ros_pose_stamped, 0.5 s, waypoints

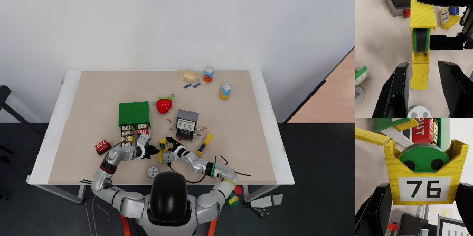R 331 34 100, 60 67 -42, 47 13 87, 62. L 289 89 117, 39 -70 -59, -58 -69 43, 30. Camera -108 -15 1107, 51 1 -86, 5 -100 2
right_pose: {position: {x: 0.3312, y: 0.0344, z: 0.0995}, orientation: {x: 0.404, y: 0.741, z: 0.522, w: 0.123}}
right_gripper: {position: 0.0618}
left_pose: {position: {x: 0.2887, y: 0.0894, z: 0.1169}, orientation: {x: 0.864, y: -0.220, z: 0.311, w: 0.329}}
left_gripper: {position: 0.0301}

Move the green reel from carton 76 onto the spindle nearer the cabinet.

right_gripper: {position: 0.0579}
left_pose: {position: {x: 0.3097, y: 0.0650, z: 0.1075}, orientation: {x: 0.862, y: -0.229, z: 0.315, w: 0.326}}
left_gripper: {position: 0.0308}
